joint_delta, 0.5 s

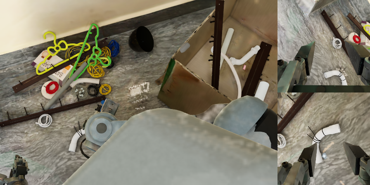R joints -58 68 -13 106 97 26 79, 366 -94 135, 33 -3 -94, -89 -34 -30, 43. L joints 62 -39 12 -123 -93 -6 -54, 427 158 258, 69 -13 -71, 33 -82 47, 47. Camera 58 -1 1202, 25 -27 -93, -72 -69 0

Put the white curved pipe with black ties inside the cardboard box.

R565588462375478481514501 L500500500500500500500499
